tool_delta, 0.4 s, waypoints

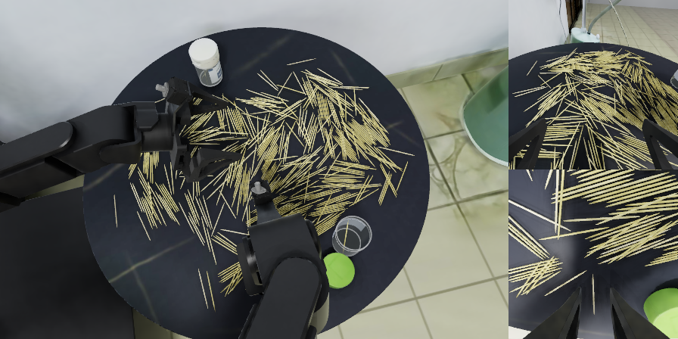R 1 545 80, -1 100 2, 97 0 26, 28. L -77 495 289, 90 37 21, 25 -4 -97, 99. Camera 565, -6 91 40, 100 7 0

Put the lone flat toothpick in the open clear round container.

R503497510500500498499
